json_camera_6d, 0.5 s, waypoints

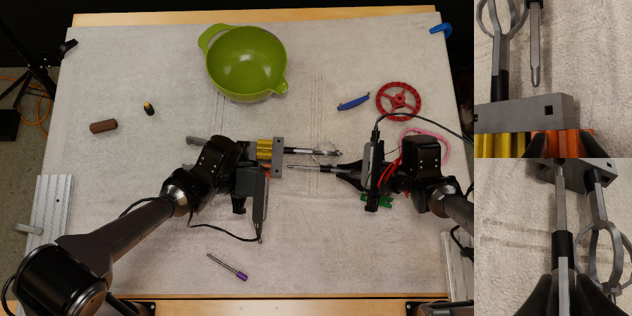R 225 28 974, -72 -11 68, 7 -99 -10, 14. L 54 36 968, 65 -4 76, -6 99 10, 18. Camera 968, -7 -37 -93
{"right": {"position": [0.225, 0.028, 0.974], "rotation": [-0.687, 0.026, -0.726, 0.066, -0.993, -0.098], "gripper": 0.014}, "left": {"position": [0.054, 0.036, 0.968], "rotation": [0.761, 0.109, -0.639, -0.059, 0.993, 0.100], "gripper": 0.018}}

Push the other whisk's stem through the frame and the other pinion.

{"right": {"position": [0.225, 0.027, 0.973], "rotation": [-0.686, 0.018, -0.727, 0.068, -0.994, -0.088], "gripper": 0.000}, "left": {"position": [0.054, 0.030, 0.970], "rotation": [0.761, 0.104, -0.640, -0.059, 0.994, 0.092], "gripper": 0.000}}
